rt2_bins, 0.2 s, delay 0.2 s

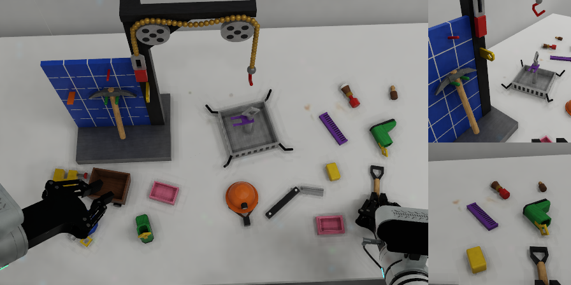R 315 -235 16, 76 -14 -64, -19 -98 0, 8. L 314 203 140, 53 -61 -59, -76 -65 0, 17. Camera 102 53 794, 39 -2 -92, -6 -100 0

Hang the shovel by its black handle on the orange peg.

0 129 138 144 130 128 152 255 130 105 136 119 169 155 154
